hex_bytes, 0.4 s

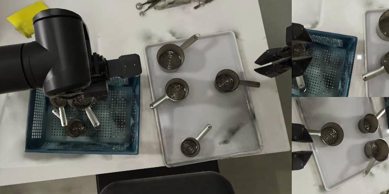R 311 764 240, -45 89 3, 16 4 99, 19. L -156 739 176, -10 99 12, 15 13 -98, 31. Camera 862, -4 98 19, 100 4 0

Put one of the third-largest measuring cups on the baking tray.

800800800800800800D0A5867847E57FD784A78AAD
